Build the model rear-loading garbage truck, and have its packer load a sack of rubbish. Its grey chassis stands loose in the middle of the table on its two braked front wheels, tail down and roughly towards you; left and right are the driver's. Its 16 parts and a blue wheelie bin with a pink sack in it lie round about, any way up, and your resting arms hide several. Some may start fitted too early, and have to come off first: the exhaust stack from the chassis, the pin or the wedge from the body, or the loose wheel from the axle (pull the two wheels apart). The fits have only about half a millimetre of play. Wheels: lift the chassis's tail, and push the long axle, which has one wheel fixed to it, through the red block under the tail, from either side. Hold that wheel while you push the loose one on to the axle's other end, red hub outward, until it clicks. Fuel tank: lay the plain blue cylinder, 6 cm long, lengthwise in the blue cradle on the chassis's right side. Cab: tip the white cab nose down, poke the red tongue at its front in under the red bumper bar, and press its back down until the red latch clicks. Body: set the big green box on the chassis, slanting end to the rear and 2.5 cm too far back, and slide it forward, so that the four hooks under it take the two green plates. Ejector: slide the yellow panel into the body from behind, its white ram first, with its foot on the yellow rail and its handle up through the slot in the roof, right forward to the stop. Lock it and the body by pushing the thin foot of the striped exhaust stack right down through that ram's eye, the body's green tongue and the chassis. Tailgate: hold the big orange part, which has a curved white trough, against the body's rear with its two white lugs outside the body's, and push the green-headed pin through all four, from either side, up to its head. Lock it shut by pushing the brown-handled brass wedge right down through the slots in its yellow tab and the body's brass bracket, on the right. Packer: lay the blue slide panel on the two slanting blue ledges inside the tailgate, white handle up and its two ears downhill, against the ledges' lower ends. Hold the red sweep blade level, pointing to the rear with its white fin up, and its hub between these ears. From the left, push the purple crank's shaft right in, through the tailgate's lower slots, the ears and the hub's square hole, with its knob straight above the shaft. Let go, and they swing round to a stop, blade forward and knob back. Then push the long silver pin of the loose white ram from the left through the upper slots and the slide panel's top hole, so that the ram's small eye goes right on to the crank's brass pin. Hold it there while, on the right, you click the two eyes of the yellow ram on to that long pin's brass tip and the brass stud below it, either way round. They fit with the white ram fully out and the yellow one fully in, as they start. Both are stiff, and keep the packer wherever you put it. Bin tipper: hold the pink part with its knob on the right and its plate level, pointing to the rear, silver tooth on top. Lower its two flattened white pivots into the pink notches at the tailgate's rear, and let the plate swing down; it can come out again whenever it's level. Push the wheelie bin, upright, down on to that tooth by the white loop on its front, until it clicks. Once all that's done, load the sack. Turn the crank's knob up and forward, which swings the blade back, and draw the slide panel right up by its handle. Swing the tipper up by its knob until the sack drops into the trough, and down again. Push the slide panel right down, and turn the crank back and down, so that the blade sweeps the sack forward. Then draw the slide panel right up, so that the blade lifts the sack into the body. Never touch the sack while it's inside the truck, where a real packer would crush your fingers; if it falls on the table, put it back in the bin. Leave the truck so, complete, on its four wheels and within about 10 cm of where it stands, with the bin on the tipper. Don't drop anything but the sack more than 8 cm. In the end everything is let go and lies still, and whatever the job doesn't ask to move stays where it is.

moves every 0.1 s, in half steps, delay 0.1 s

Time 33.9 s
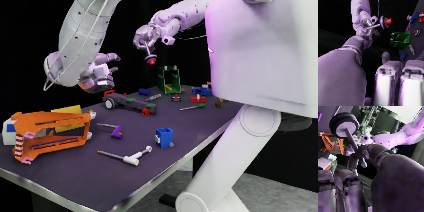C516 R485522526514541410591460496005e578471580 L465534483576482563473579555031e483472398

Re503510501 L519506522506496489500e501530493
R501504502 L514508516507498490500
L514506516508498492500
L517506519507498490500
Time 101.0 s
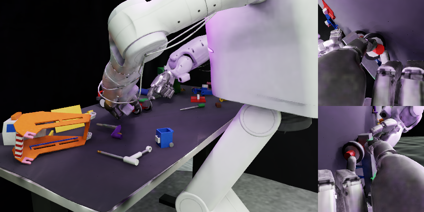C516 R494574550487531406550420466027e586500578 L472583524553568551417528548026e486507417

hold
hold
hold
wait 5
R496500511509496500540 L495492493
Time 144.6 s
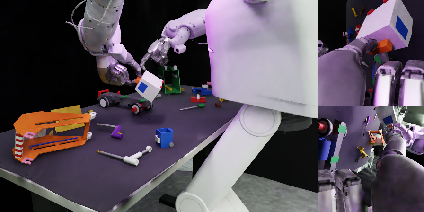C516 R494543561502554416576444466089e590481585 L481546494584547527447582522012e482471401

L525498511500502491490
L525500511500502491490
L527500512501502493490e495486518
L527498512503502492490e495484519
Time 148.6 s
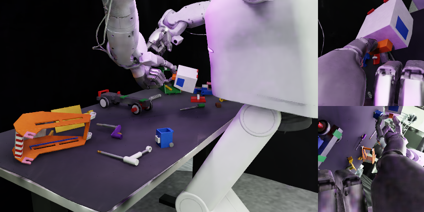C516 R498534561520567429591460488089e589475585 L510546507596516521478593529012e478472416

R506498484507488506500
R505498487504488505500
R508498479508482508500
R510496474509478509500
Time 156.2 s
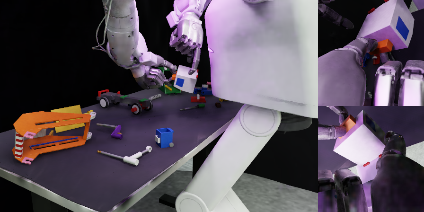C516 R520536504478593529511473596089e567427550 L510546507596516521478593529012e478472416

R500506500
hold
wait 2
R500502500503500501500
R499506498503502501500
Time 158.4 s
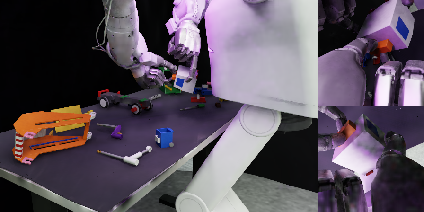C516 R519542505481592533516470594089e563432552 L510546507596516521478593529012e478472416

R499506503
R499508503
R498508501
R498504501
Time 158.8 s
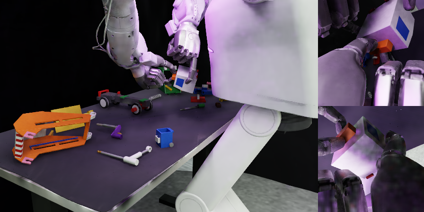C516 R518544505481592533516470594089e562433552 L510546507596516521478593529012e478472416

Re501506508
Re501506508
hold
hold
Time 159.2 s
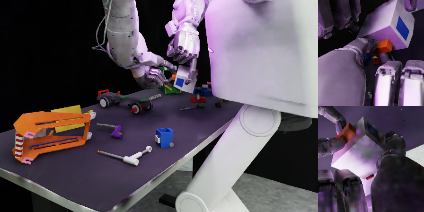C516 R518544505481592533516470594089e562434553 L510546507596516521478593529012e478472416

hold
R500500500501500502460
R500500500501500502460
R499500498500500500460
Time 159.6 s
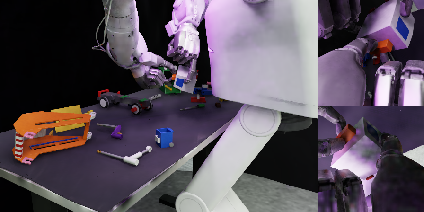C516 R518544506480592533516470594074e562434553 L510546507596516521478593529012e478472416

R500500500500500500460
R500500500500500500460
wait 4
L500500500500500500514
L500500500500500500512
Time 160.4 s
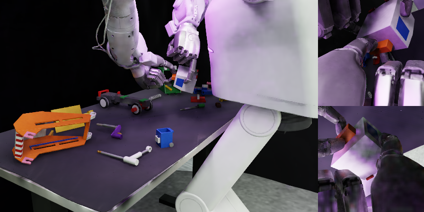C516 R518544506480592533516470594074e562434553 L510546507596516521478593529012e478472416

L500500500500500500509
hold
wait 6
L492498497
L487498495
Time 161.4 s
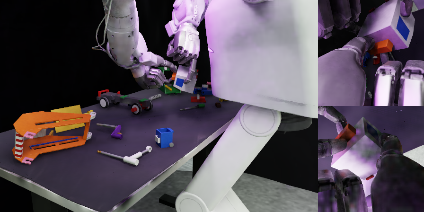C516 R518544506480592533516470594074e562434553 L510546507596516521479593529020e478472416

L483498497
L486498498
L488498497
L489498496
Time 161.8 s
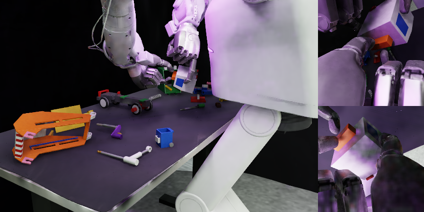C516 R518544506480592533516470594074e562434553 L507545507596516521478593529020e478472416

L490500498
L490500498
L490500498
L492500497
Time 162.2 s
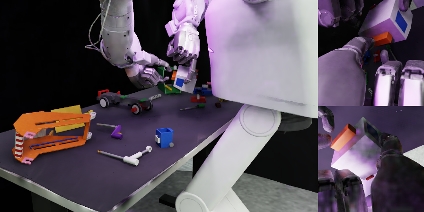C516 R518544506480592533516470594074e562434553 L505545506596516521478593529020e478472415

L493498499
L493498499
L493500499
L492500497
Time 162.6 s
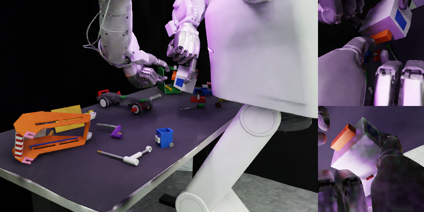C516 R518544506480592533516470594074e562434553 L504545506596516521478593529020e478472415

L492498497
L492498497
L493500499
L491500500
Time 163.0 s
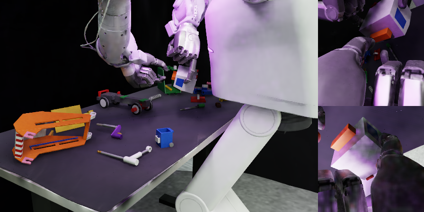C516 R518544506480592533516470594074e562434553 L502544505596516521478593529020e478472415

L493500499
hold
hold
hold
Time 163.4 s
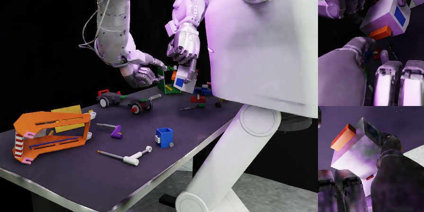C516 R518544506480592533516470594074e562434553 L501544505596516521478593529020e478471415

hold
R500496491495502498490 L488500497502498504500
R502490484491506495490 L476498495505496507500
R501488482490506493490 L472498495506494508500
R498490481490506493490 L472500495505494511500
R500490480490506493490 L472498495505496511500
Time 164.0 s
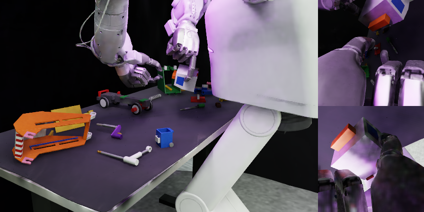C516 R518542502486595528519475595074e562435554 L496544504594521525471590532020e479471412

R501490482490506493490 L473498494506496508500
R499490483491506495490 L473498494506496508500
R499490483491506495490 L472498495506496508500
R501490482490506493490 L472498495507494510500
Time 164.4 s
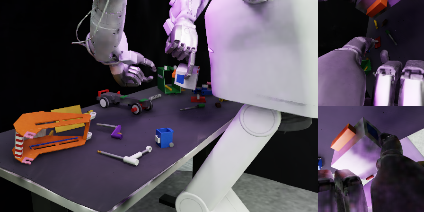C516 R518540498491597522523481595074e562436555 L490544503592526528465587535020e479471409

R501490482490506493490 L472498495505494511500
R501490482490506493490 L472498495504496509500
R499490483492506492490 L474498496506496508500
R499490483492506492490 L474498496506496508500
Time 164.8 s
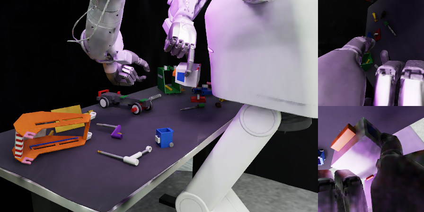C516 R518538494497599515526486595074e562438556 L485544502589531533458583537020e480471406

R501490482490506493490 L472498495504496509500
R501490482490506493490 L472498495505494511500
R501490482491506495490e498498496 L472498495507494510500
R501490482491506495490e498498496 L473498494506496508500
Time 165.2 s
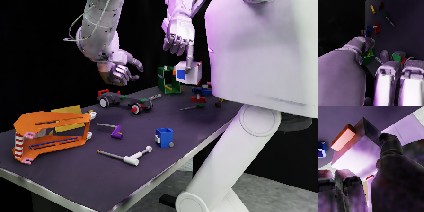C516 R519536490503600509530491595074e561439557 L479544501586536537451578538020e481471404

R499490483491506495490 L474500496504496509500
R499490483490506493490 L474498496504496509500
R501490482492506492490 L472498495506496508500
R501490482492506492490 L471498493507494510500
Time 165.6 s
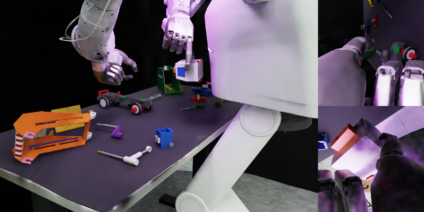C516 R519534486508600502534495594074e561440557 L473543500582540541445573540020e481471402

R501490482490506493490 L473500494507494510500
R501490482490508493490 L472498495506496508500
R499490483491506495490 L473498494504496509500
R498488481490506493490 L486500498502498505500
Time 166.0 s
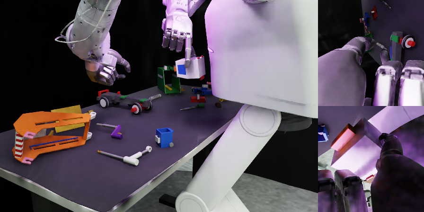C516 R519532483512599495539500592074e561442558 L467543498578544545438568540020e482471400

R501486478488508492490
R501488478487510490490
R500488476487510490490
R499490483493506494490
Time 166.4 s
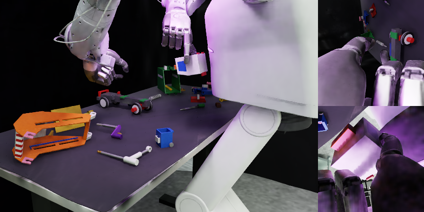C516 R519529477518597485545506589074e560444559 L467543498577544546438567540020e482471400

R499490483493506494490
R501486478488508492490e498522510
R500486476487508490490e497526512
R498488477487508490490
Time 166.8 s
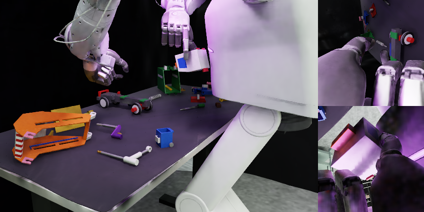C516 R519526473522595477550509586074e559447560 L467543498577544546438567541020e482471400

R501490482490506493490
R503488481490506493490
R501486478490508491490
R500486476487510490490
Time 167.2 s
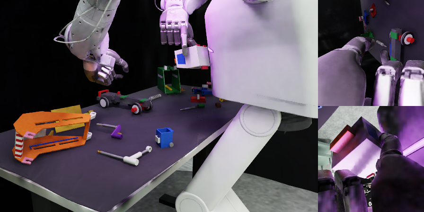C516 R519524469526591468555513582074e559450561 L467543498577544546438567541020e482471400

R500486476487510490490e498528510
R502490484490504493490e498524510
R500490485490506493490
R497484479487510490490
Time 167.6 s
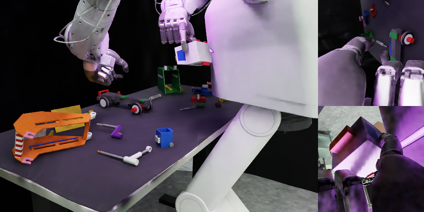C516 R519521465530586459561516578074e558454562 L467543498577544546438567541020e482471400

R497482477486510489490
R496484482487508490490
R495484483487508490490
R492480482486510489490e500534509
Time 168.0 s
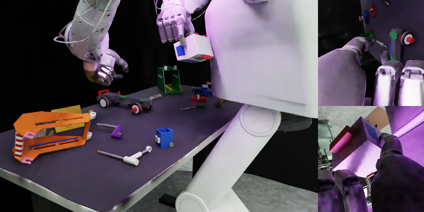C516 R518517460533579449567518572074e558458563 L467543498577544546438567541020e482471400

R490480483484510488490e500538511
R493486490487508490490
R493484490487508490490
R490478487485508487490
